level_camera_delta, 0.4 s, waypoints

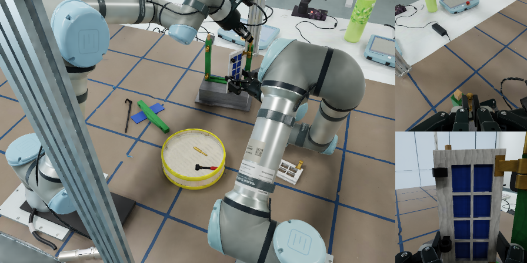R 141 779 1028, -59 13 79, 80 0 60, 71. L 180 623 1035, 61 73 30, 44 0 -90, 9. Camera 928, 0 73 68, 100 0 0

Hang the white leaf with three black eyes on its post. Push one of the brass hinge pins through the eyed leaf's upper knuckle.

R500500500501500500459 L500504500500500500491
